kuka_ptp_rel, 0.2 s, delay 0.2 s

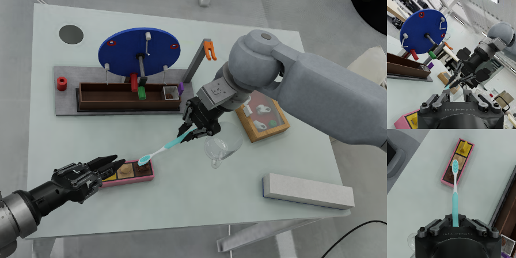R joints 16 62 -71 76 13 -12 -69, 507 -81 78, -9 21 -97, 87 50 3, 12. L joints 52 -23 30 -101 -94 -7 32, 430 81 150, 50 -86 -9, -58 -41 71, 27. Camera 161 195 880, 40 -33 -86, -13 -94 31

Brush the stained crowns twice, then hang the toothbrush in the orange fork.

R: PTP_REL {A1 0.60, A2 0.20, A3 -1.00, A4 0.24, A5 0.69, A6 -0.12, A7 0.59}
R: GRIP(0.0)
L: GRIP(27.7)
